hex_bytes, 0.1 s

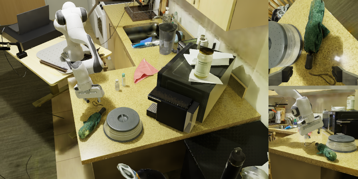R -273 1120 1240, 29 95 -15, -91 32 28, 77. Camera 1240, 0 64 77, 100 0 0

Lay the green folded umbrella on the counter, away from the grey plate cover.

82680A80B804801821000
